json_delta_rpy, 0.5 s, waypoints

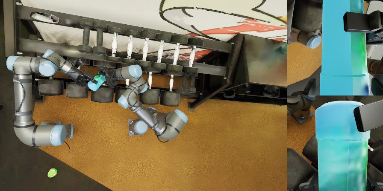R 339 -24 595, 3 68 -73, 69 51 51, 66. L 279 13 633, -44 -82 -36, 17 -47 87, 84. Camera 8 -8 1757, 18 -26 -95, -4 -97 26

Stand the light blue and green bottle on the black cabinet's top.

{"right": {"position": {"x": -0.5, "y": -7.3, "z": 1.0}, "rotation": {"roll": 0.0, "pitch": 0.4, "yaw": -0.5}, "grip": 0.30}, "left": {"position": {"x": 36.7, "y": 64.2, "z": 23.1}, "rotation": {"roll": 1.2, "pitch": -4.3, "yaw": -1.7}, "grip": 0.95}}
